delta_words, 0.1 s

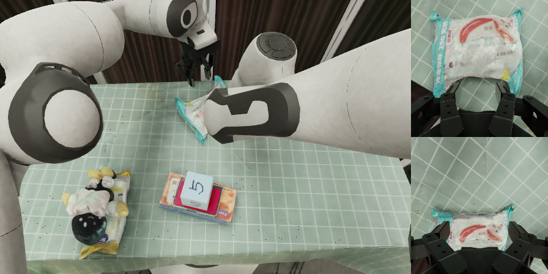R 75 633 416, -14 97 20, -82 0 -57, 85. L -19 654 578, 12 98 -17, -85 2 -53, 50. Camera 756, 0 88 48, 100 0 0

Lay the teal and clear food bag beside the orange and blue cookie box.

R left 4 down 35 away 22 tipaway 2 cw 2 tipleft 1 open 1 L left 8 down 16 away 14 tipleft 1 open 1
